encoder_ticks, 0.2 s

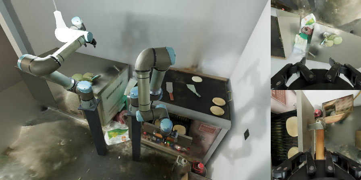R joints -70 -73 144 -144 -79 -237, -194 -495 71, 33 -9 -94, -91 23 -34, 42. L joints 73 -126 112 -104 -82 -14, 378 294 563, 48 0 -88, 0 100 0, 87. Camera -919 -368 1116, 77 13 -62, 16 -99 0
1247,1222,3681,408,1149,-652,42,2884,614,3324,861,1110,1889,87

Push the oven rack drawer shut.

1266,1212,3699,399,1155,-634,42,2884,614,3324,861,1110,1889,87
